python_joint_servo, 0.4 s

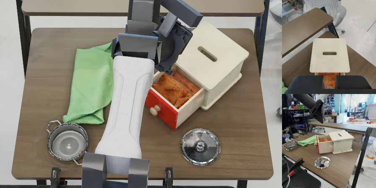R joints -5 130 125 -43 28 27, 559 -113 213, 55 -52 -66, -69 -73 1, 0. Camera -16 -63 1056, 50 2 -87, 4 -100 0
arm.servo_j([-0.089, 2.272, 2.177, -0.745, 0.491, 0.471])
arm.gripper.move(0.000)

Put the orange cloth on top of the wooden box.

arm.servo_j([-0.106, 2.335, 2.226, -0.806, 0.436, 0.493])
arm.gripper.move(0.050)
